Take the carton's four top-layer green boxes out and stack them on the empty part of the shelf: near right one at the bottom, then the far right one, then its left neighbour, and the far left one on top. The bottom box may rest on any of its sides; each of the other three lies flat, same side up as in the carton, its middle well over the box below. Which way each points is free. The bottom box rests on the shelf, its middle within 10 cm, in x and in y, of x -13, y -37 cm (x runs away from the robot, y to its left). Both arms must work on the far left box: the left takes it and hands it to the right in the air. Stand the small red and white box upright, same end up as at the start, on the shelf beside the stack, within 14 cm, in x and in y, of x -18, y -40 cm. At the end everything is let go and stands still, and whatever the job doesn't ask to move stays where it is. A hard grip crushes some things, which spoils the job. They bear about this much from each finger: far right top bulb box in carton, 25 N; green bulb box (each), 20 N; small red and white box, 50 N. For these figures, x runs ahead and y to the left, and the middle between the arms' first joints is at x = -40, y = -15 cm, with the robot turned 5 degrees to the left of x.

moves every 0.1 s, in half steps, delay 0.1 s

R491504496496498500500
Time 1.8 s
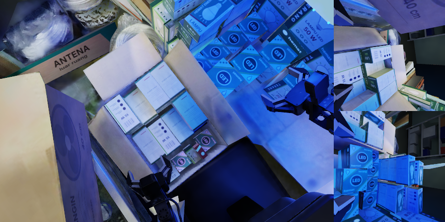C584 R576706296443559557571501570107e671712258 L482740234463560571589502545107e534731132

R480510491490496498500
R463520484482494497492e511458546
R450524479477492497492e508448558
R443532471475488493487
R434534467470484494491
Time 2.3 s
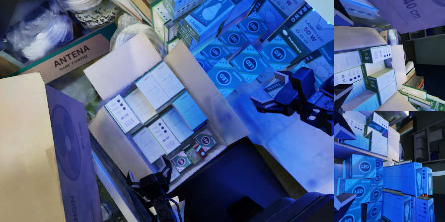C584 R567710292441568545568511573099e670706266 L482740234463560571589502545107e534731132

R430536465469484491487e450472565
R426536464469486491491e441476561
R426540450471486487485
R421542435471486485489
R420544417475488483483e401514527
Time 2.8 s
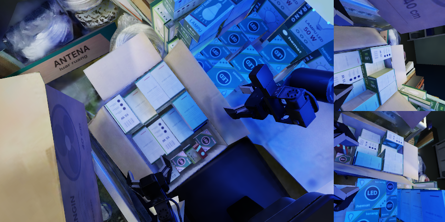C584 R549720281445582516560526575080e654703279 L482740234463560571589502545107e534731132

R424546408480492480488e402510519
R438548397487498479483
R446550387492502479488
R460560396500504480486e420466529
R471568411506506481491e421460527
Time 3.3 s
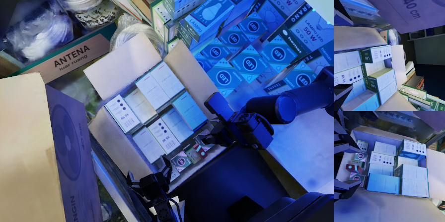C584 R532733257460591503565526571056e630706283 L482740234463560571589502545107e534731132

R487582429512508483491
R498594445516510487494
R512600462520510489500e452498495
R517598475523508492500e455494494
R519582486520506494500
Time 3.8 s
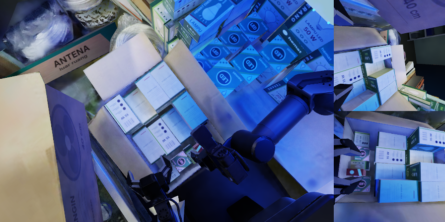C584 R530754243471594520575510566046e615703284 L482740234463560571589502545107e534731132

R519568491516504494500
R512546497512502497500
R510534498510502498500
R504516500
R503506499
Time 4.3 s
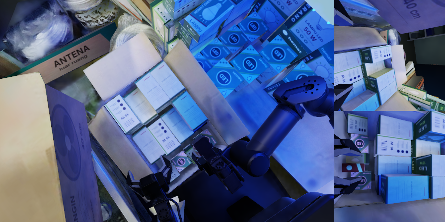C584 R533767242474591531577500563046e609703282 L482740234463560571589502545107e534731132

hold
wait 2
R500520500
R500540500
R504564500498502499494
R504576500498502499494
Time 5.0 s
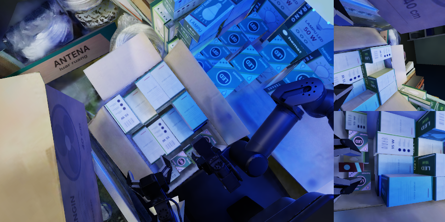C584 R533773242474591532578500563045e608704281 L482740234463560571589502545107e534731132

R507564499499502497495e496516485
R505546498e493508491
R501522498500500500470
R501508498500500500471
R500502496500500500481
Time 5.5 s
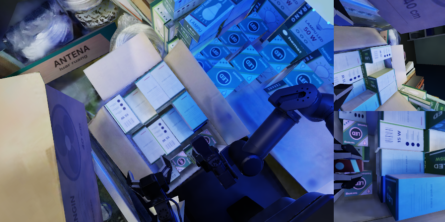C584 R533784243475591532578500562025e608708278 L482740234463560571589502545107e534731132

R501502498500500500491
R501502498498500499492
R501502498498500499492
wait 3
R500484500
R499464502
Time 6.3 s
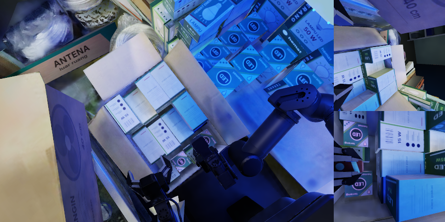C584 R533784242475591532578500562019e608707279 L482740234463560571589502545107e534731132

R493426510502500501490
R489400515
R489384515498498510490
R495380515495498515490
R515408520489496526490
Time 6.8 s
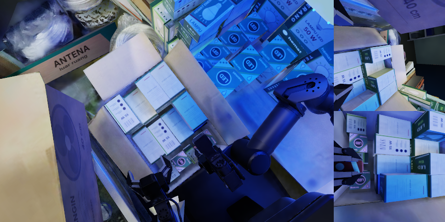C584 R533767243474591531578502563019e609701284 L482740234463560571589502545107e534731132

R526434520483494539490e601456544
R544456524480496541490e634462532
R549460519479494543490
R563472514477500538490
R573478508477506534490
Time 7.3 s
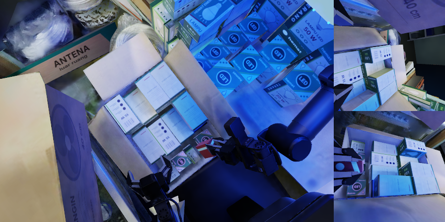C584 R540748248439578512566541563019e640691291 L482740234463560571589502545107e534731132

R597498492480516520490
R620516480484524506490
R630534462487530490490
R633546460490534478490e573518438
R635544469493536471490e562514442
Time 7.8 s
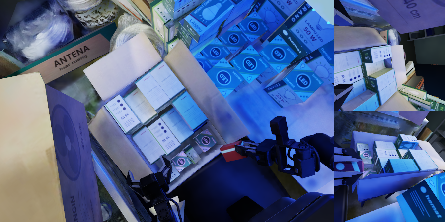C584 R564749246432572515569555546019e669688281 L482740234463560571589502545107e534731132

R642542490498540464490
R633530514501538461490
R630524532505534459490
R613510551509532460490
R605506559507530459490
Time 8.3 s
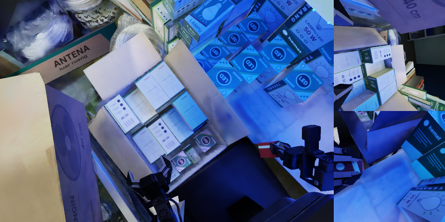C584 R598758247466588534594529519019e682687271 L482740234463560571589502545107e534731132

R581510555505524467490e521466492
R564516549507518475490
R540542528503510484490
R520560515501506492490
R504552506
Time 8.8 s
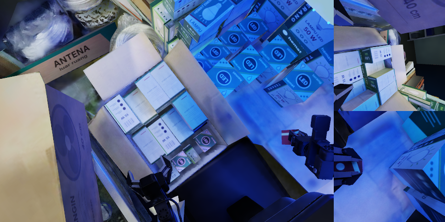C584 R620765259500592540600500500019e685682269 L482740234463560571589502545107e534731132

R498538504
R497528503
R497524501
R497514501
R497504501
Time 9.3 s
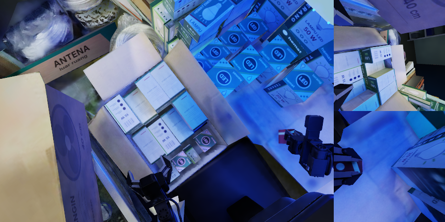C584 R620774259501591541600499499019e682687270 L482740234463560571589502545107e534731132

R497504501
R497504501
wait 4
R497502501502500501535
R497502501502500501535
R499482497500500500526
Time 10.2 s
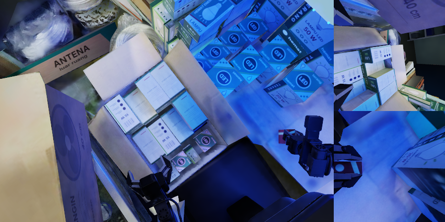C584 R620774259501591541600500499035e682687270 L482740234463560571589502545107e534731132

R498462495500500500508
R494432493501500503500
R491414490502500505500
R461420505507500518505
R434434522511498531500
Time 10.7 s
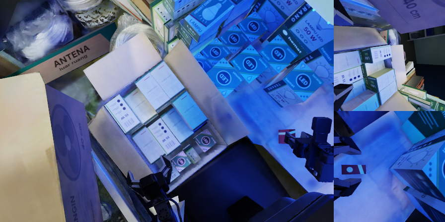C584 R617760257497591542600503500052e684683269 L482740234463560571589502545107e534731132

R405436539515498541508e497504501
R388434552517500547506
R379436548516494544509
R376436544515490535507
R371438542514484523509
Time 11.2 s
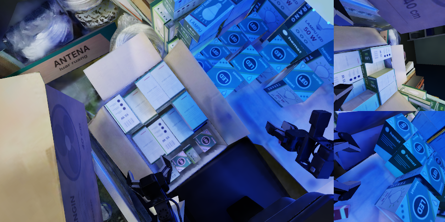C584 R592745267466578552593537506063e681686272 L482740234463560571589502545107e534731132

R367438540513478516506
R368436539514470508508e435518544
R367436536515466500506e427510547
R368450534514466493507
R368462532514464489505
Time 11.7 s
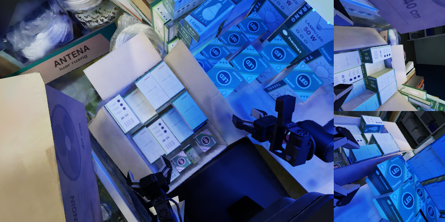C584 R559733274450573546586539532075e664691282 L482740234463560571589502545107e534731132

R379498528511466481505
R389526526507470473500
R411558518502478466500
R428572515501484463500
R446584509501488461500
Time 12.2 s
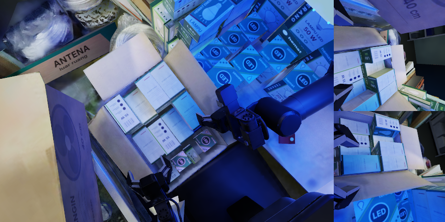C584 R533741278459584535581516557080e636691292 L482740234463560571589502545107e534731132

R451584507501492463500
R463572506500496470500
R472556505500498476500
R481538505501498483500e445484496
R485524504503500488500e457478499
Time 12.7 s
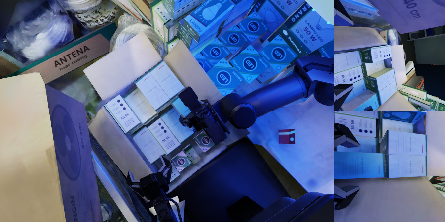C584 R524760278482593531579495562080e613692290 L482740234463560571589502545107e534731132

R492508508
R497500503
hold
hold
R499514502
R501530503
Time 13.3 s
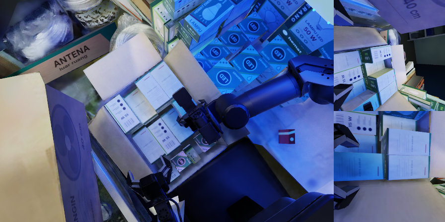C584 R522763279485594532578491561080e608690290 L482740234463560571589502545107e534731132

R504538502
R503538499
R501528498e491494500
R501520498e490488502
R494514499498500504500
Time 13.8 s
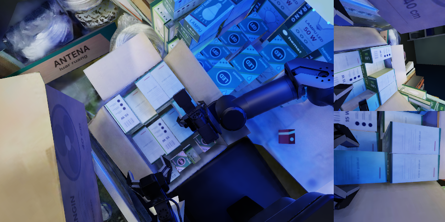C584 R523771279486594532578491561080e608692289 L482740234463560571589502545107e534731132

R491518496495500507500
R488518493494500508495
R487518490493500510495
R493510495495500507490
R502504501499502502490
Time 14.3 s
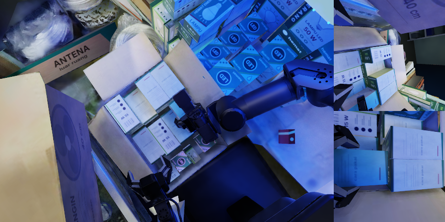C584 R520775277479594527578499562075e607693288 L482740234463560571589502545107e534731132

R500500504500502500490
R499500502500500500494
hold
hold
hold
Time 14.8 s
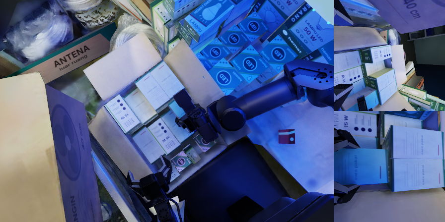C584 R520775277479594527579500562068e608693288 L482740234463560571589502545107e534731132

R497482501500500500495
R496464498500500500505
R494430493499500506500
R496408489498500514500
R501400478493500532500 Le480494487
R508404466490498544500 Le477492483
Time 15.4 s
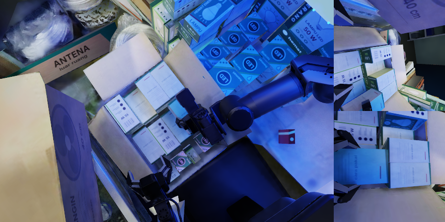C584 R519761275472592525578507562067e613690291 L483739235463560571590502544107e534731131

R521408461487502549500 L493502495
R527408464488506552500
R544408484494512550500
R558410501496518549500 Le473490482
R572416529503528543500e619514467 Le468488478
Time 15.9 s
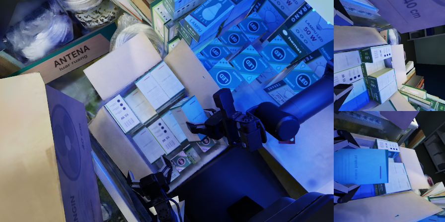C584 R525735270434572524570546555067e639690292 L483739235464560571590502544107e532730130

R584426547508536536500e609512460 L493502495
R591434561512540532500
R594442569515540526500
R595446572514540523500 Le471486481
R595446572516542522500 Le466484479
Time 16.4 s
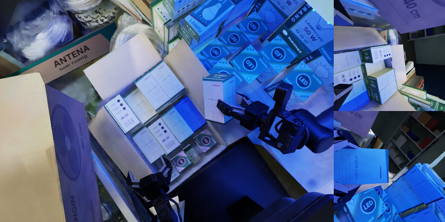C584 R547715286428543555567563539067e663690283 L483739234463560571590502544107e529729128

R595468557517538512500 L496504498
R594490539516532503500e547496468
R590528509513522484500e547492466 L505502519501502498491
R585560485509514469500 L504504537501502498490e457502523
R573586457503502458500 L505506570498504499471e443512556
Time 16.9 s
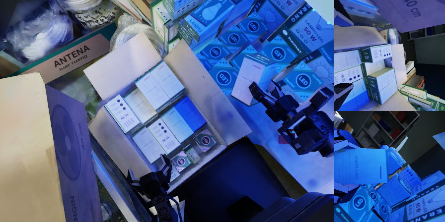C584 R571712296446530579576558530067e675688276 L483740236464560571590502544102e524728129

R565604441499496452500 L508510593498508499477
R558610438491494450500 L513508621502510496460
R553614442484492447500 L513514632500510496469
R540602458477490453500 L513514636499510497460
R531590470472488459500e511488494 L510514633498510499470e446486610
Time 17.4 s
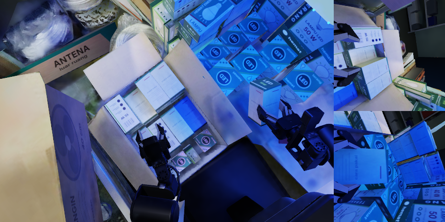C584 R586739282462556573592521532067e680686272 L485744263471563572593500537049e513732152

R515564485471488470500e509484500 L509518630497510497466e445476602
R509550495471490477500 L503524623494510498478
R500540504474492480500 L503526619494508498485
R498536510476492481500 L502526616494508499494
R495534511479492484500 L499528608494508499500
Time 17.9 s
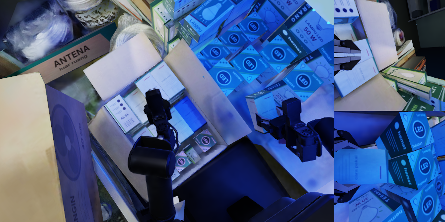C584 R590757277475583549592506538066e681683273 L489750296479566573596499528005e504726179

R495530511480494485500 L495530602494506499500
R495538507482496486500 L491530590494504499500
R492546508485496489500 L492528584494504499500e484438578
R496558505490498493500 L488528567494502499500e485442565
R495564507495500496500 L483528549495500502500
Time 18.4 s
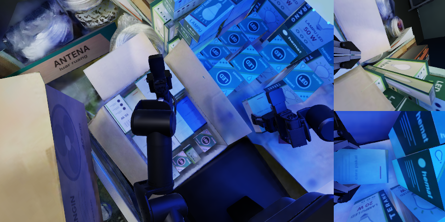C584 R590769278485593533591500541066e677684276 L491758321486569571598499520003e503715201

R499554497 L483536530
R500540496 L485542515
R499530497 L482542501
R499526497 L484536497e489488504
R499514497 L483522495e485490500
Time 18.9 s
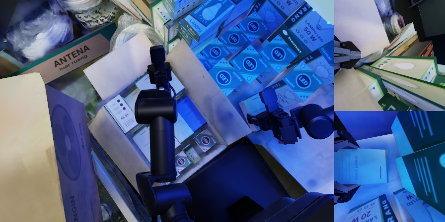C584 R590780279486594531591499541066e674690276 L491766329487570570598500518003e505709209

R499504497 L474510491
L476504494
L478504495
L479504493
L481502494
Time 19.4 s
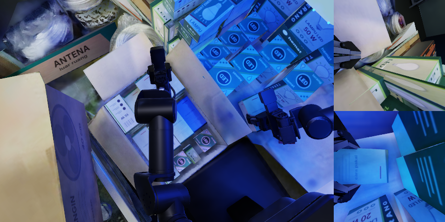C584 R590781279486594531591499541066e673691276 L491768328487571570598501518003e504708210

L485502495
L493502497
L496500498
hold
hold
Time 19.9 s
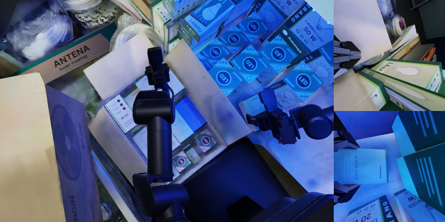C584 R590781279486594531591500541066e673691276 L489768328485571569598500520003e503708209

hold
R500500500500500500527 L506500492
R500500500500500500527 L512500483
R502484496500500500512 L526504465
R502468494 L535504454
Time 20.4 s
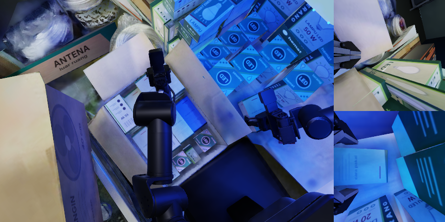C584 R590781279486594531591500541088e673691276 L490767326485570570598501520003e502709207

R504444500502500501504 L544506445e483532445
R502426501503502503505 L546506439e482530442
R490416513507506509500 L547508437
R478414525511510516500 L551508437
R462412538515514520500 L552508435
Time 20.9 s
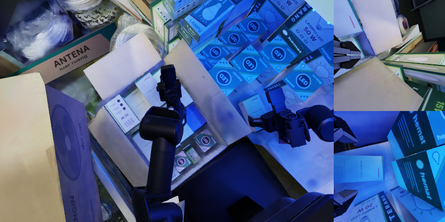C584 R588765279482592534592504539092e676684277 L500767312485570570598501521002e499718193

R452410545518516523500 L550508435
R438412543517514525496 L549508438
R429414539516512524500 L546508439
R413422525511502520494 L534500456
R405428513504492515500 L523494471
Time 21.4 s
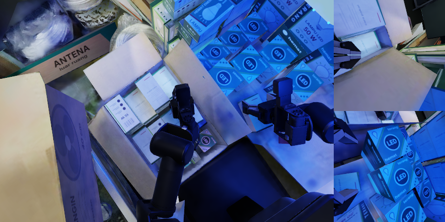C584 R573743288470582548594518529089e672685280 L512767297485570570598501521002e501724180

R397442497497478507500 L502462490498500499505
R392452484493468501500e420524533 L489436500498500499505
R390474476492468494500e402528534 L459430493500492500525
R395492476491470490500 L441444475500486500524
R407520477494474484495 L415468450496478498540
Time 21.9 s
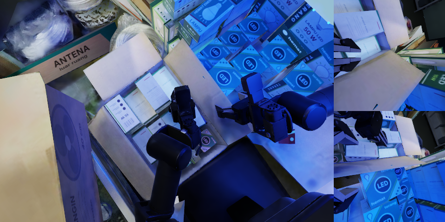C584 R550733284459584536586521547087e655691287 L510757294484572568598500522012e500724180

R419540480498482480495 L400482435494474498535
R434560480500492476500 L395494431494472498540
R445568485501496477500 L399500432496472498526
R458576491503500477500e414498498 L404508434496472498521
R466576494507504479500e419494495 L407512438496472498511e502506460
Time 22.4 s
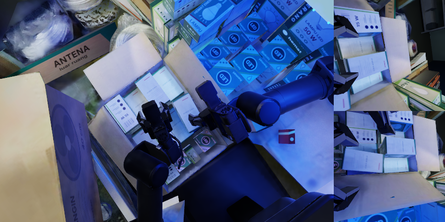C584 R529747278472592528581507558082e626697289 L484753277470575559589500546075e495724168

R475566498506504481500 L423514447496476498506e507506468
R480558496505506483500 L434516452497480497500
R487542501506506487500 L452514464499486497500
R490532498502502490500e463482499 L465512474498490499500
R497518501e480478506 L485508489
